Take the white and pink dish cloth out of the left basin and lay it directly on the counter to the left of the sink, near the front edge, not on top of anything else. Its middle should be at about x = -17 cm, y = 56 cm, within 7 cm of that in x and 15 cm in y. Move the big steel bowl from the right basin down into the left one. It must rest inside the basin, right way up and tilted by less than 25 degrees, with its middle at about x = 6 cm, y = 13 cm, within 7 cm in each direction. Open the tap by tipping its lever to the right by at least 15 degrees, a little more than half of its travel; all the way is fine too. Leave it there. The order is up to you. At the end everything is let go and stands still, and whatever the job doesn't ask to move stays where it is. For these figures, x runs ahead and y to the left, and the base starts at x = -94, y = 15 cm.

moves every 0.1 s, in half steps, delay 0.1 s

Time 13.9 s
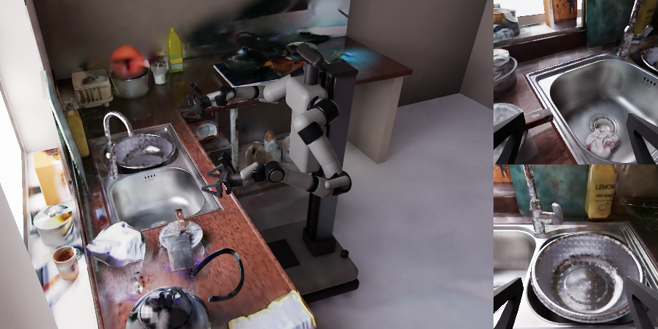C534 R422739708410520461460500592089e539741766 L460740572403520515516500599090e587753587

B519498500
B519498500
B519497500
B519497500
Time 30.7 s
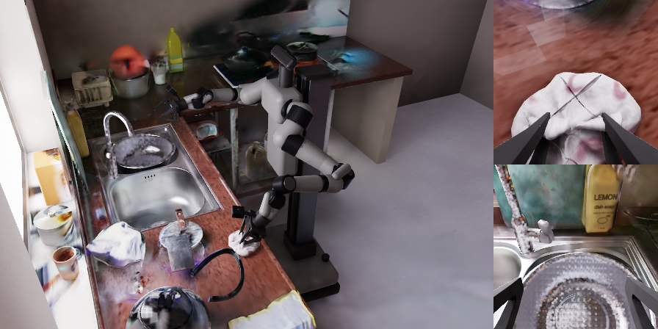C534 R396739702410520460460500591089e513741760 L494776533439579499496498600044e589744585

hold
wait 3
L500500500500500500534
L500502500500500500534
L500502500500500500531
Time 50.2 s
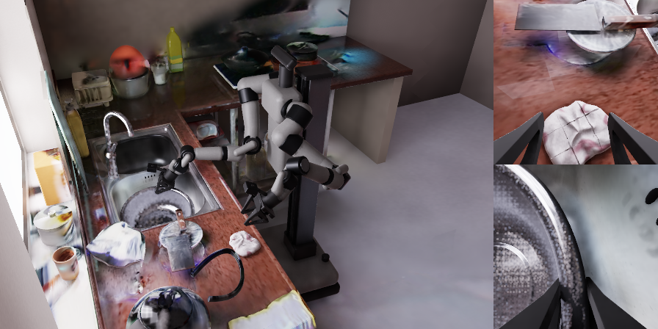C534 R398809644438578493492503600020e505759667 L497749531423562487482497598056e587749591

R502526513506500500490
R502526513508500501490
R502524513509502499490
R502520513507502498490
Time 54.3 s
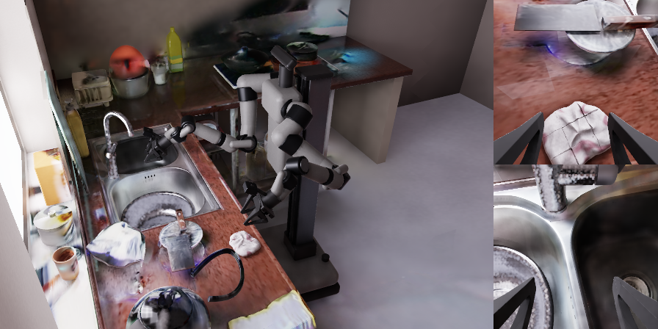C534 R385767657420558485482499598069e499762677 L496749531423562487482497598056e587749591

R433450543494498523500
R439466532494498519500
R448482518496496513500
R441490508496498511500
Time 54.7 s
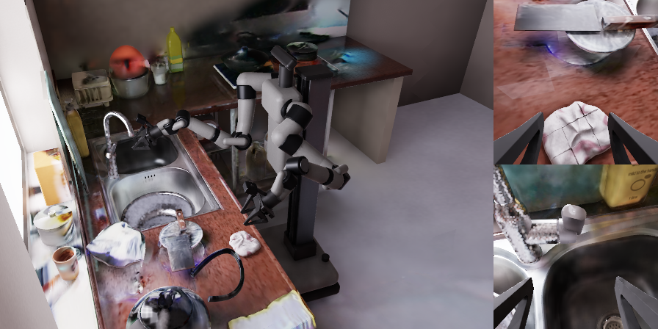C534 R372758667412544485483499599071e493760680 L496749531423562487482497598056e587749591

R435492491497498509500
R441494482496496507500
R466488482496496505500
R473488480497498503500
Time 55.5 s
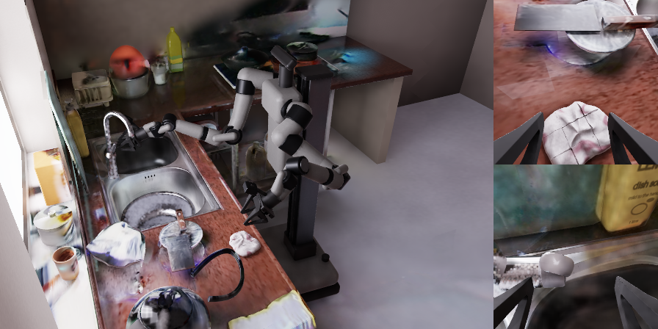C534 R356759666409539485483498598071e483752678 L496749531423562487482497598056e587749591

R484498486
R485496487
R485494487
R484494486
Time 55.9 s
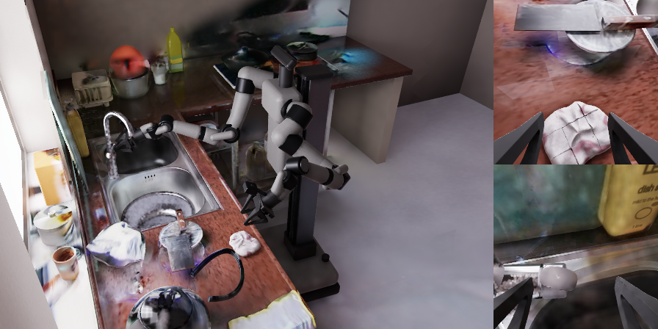C534 R353759665409538485483498598071e481750678 L496749531423562487482497598056e587749591

R489494488
R495492490
R499492491
R499494491
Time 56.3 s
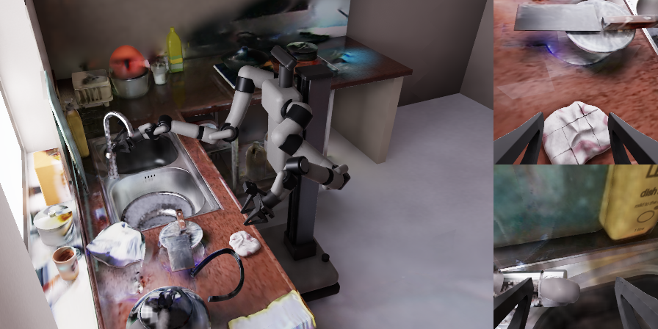C534 R351759665409538485483498598071e480748678 L496749531423562487482497598056e587749591

R499496491
R499496491
R499496496
hold
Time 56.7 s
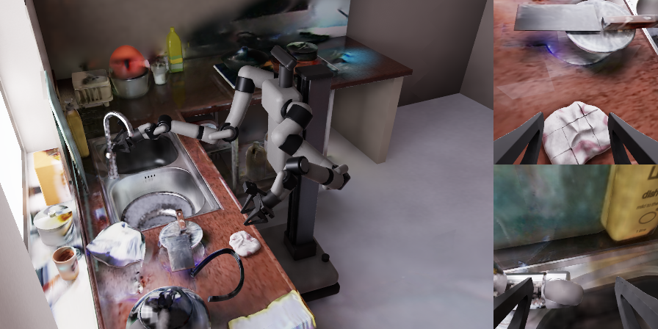C534 R351759664409538484482499598071e480748678 L496749531423562487482497598056e587749591

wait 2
R496502511
R493502521
R491502528
R493506515
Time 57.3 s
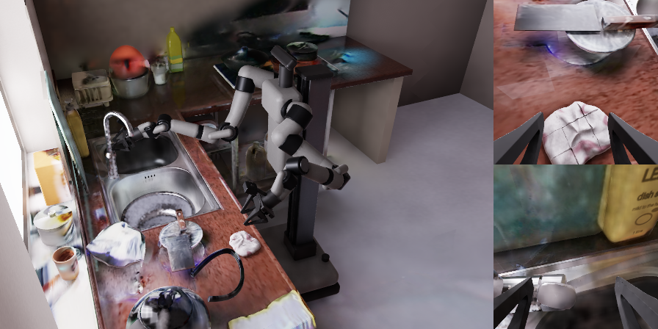C534 R350758666409537484483500599071e479747678 L496749531423562487482497598056e587749591

R496508513
R496506511
R494506517
R494506519
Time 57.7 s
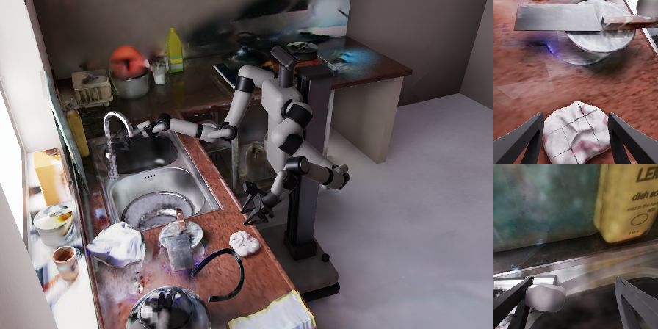C534 R349758668409538484483500599071e478747679 L496749531423562487482497598056e587749591

R494504519
R494504517
R496504511
R498506506
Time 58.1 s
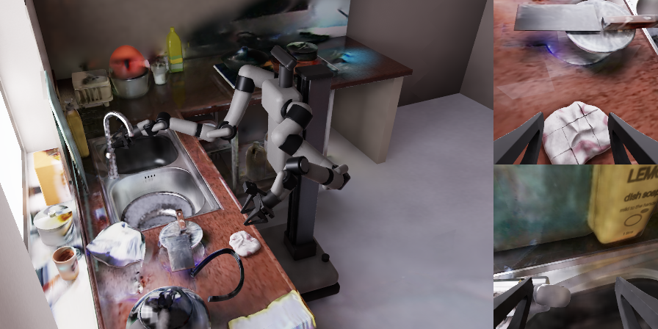C534 R348758670409538484483500599072e478747680 L496749531423562487482497598056e587749591

R499506504
R499506504
R499504504
R499504504
R499504504
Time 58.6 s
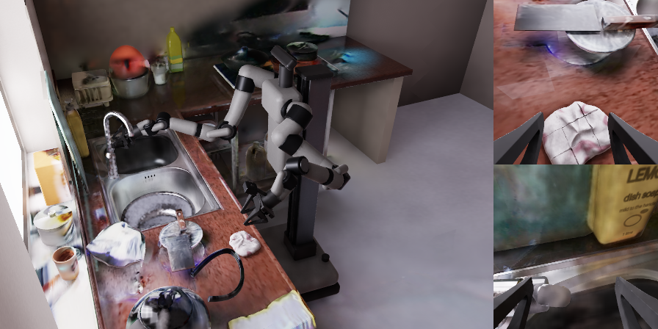C534 R348758670409538484483500598072e478747680 L496749531423562487482497598056e587749591

R501504504
R501504503
hold
R500504500
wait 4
R519494500
R540484501
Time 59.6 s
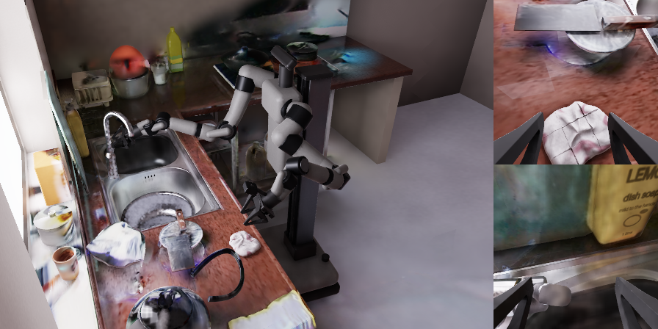C534 R349758671409537484482500598072e478748681 L496749531423562487482497598056e587749591

R556466504
R562456510
R561440518
R561438520
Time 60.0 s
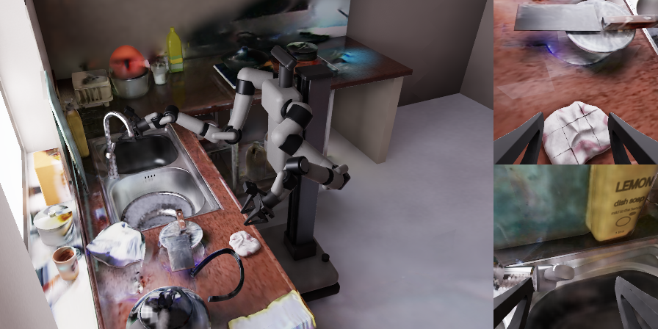C534 R359749673409537483482501598072e483753681 L496749531423562487482497598056e587749591

R536466512
R512496502
R503514499
R503512497
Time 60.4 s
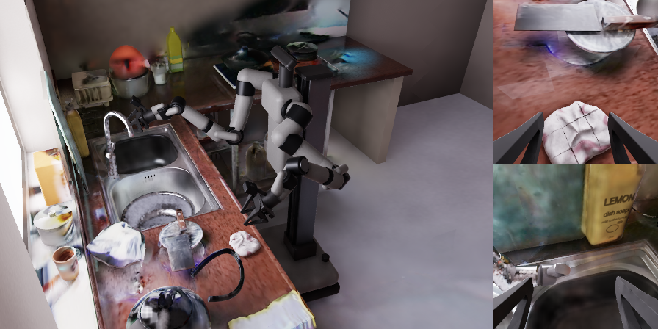C534 R365740675408536483482500598072e485755683 L496749531423562487482497598056e587749591

R503512499
R503510499
R501508496
R501506496
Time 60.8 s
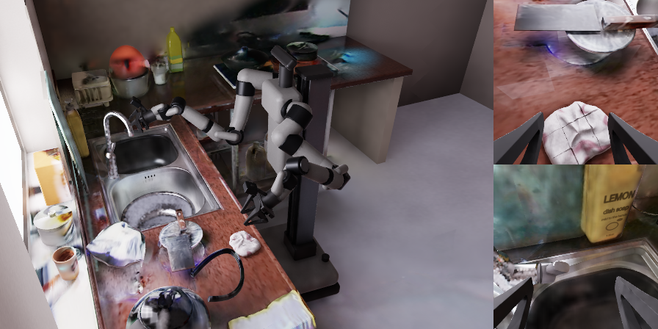C534 R365741676408537484482500598072e485755683 L496749531423562487482497598056e587749591

R501504498
hold
hold
hold
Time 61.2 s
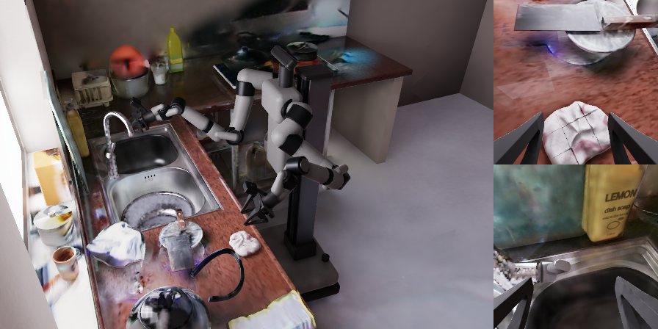C534 R365742675409537484482500598072e485755683 L496749531423562487482497598056e587749591

hold
hold
hold
hold
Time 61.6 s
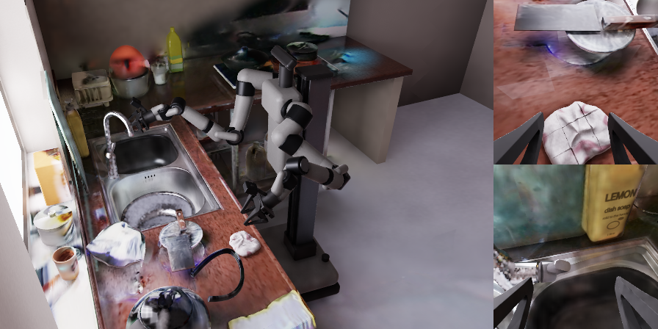C534 R365742675409537484482500598072e485755683 L496749531423562487482497598056e587749591

hold
hold
hold
hold
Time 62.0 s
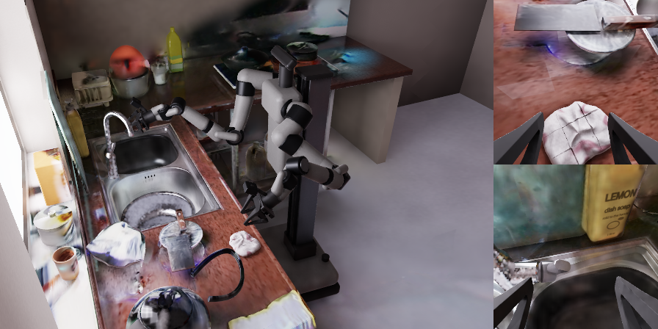C534 R365742675409537484482500598072e485755683 L496749531423562487482497598056e587749591

hold
hold
hold
hold
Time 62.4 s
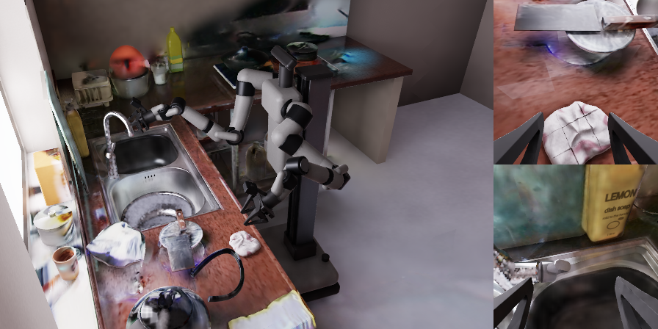C534 R365742675409537484482500598072e485755683 L496749531423562487482497598056e587749591

done
